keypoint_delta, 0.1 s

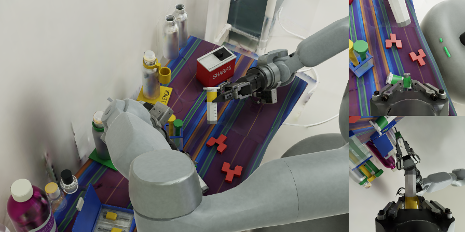R 95 879 754, -73 -27 -63, 66 -54 -52, 25. L 43 990 627, 47 86 19, 70 -24 -67, 15. Camera 1068, 0 78 62, 100 0 0

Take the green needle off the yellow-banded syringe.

R498498502517486487484513513 L506501496463521494486511475
